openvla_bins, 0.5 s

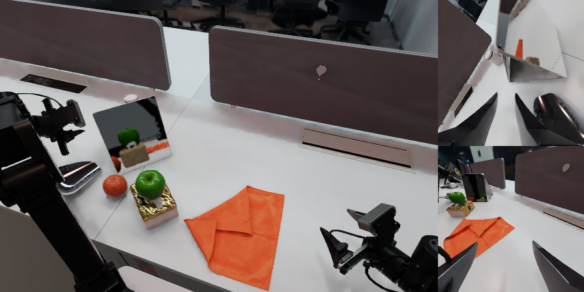R 271 174 580, -50 -42 76, 86 -37 36, 87. L -431 -59 791, 37 -6 93, 38 92 -9, 30. Camera 697, 0 -69 -73

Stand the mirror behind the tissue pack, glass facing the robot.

128 128 128 128 128 128 255 144 124 148 128 128 128 86
